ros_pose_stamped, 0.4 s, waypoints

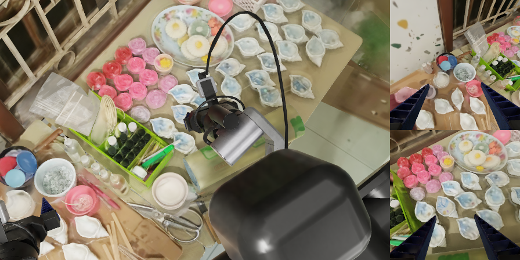R 451 -173 123, 66 -7 -75, -20 -98 -7, 74. L 432 320 255, 77 -22 -60, -25 -97 3, 103. Camera 49 120 1302, 29 -19 -94, -56 -83 0
right_pose: {position: {x: 0.4505, y: -0.1731, z: 0.1230}, orientation: {x: 0.930, y: -0.105, z: 0.354, w: 0.000}}
right_gripper: {position: 0.0742}
left_pose: {position: {x: 0.4320, y: 0.3198, z: 0.2546}, orientation: {x: 0.888, y: -0.106, z: 0.442, w: 0.070}}
left_gripper: {position: 0.1034}

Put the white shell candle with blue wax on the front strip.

right_pose: {position: {x: 0.4573, y: -0.1559, z: 0.1170}, orientation: {x: 0.936, y: -0.133, z: 0.326, w: 0.012}}
right_gripper: {position: 0.0734}
